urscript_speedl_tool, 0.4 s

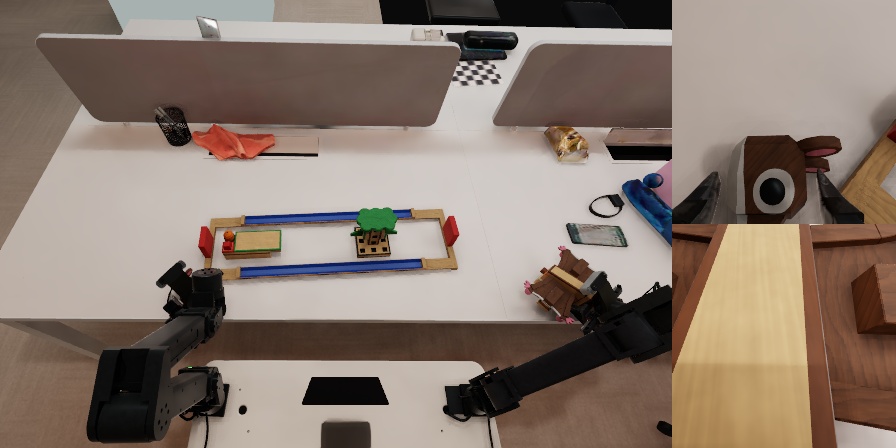R 638 894 328, -45 71 54, 76 0 64, 31. L -372 884 349, -63 58 51, 62 -2 78, 62. Camera 915, 2 85 53, 100 -2 0

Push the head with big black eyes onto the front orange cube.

speedl(in_tool([0.000, 0.000, 0.000, 0.00, 0.00, 0.00]), a=5) # right
rq_move(255) # right
speedl(in_tool([0.000, -0.001, 0.020, 0.00, 0.00, 0.00]), a=5) # left
rq_move(70) # left
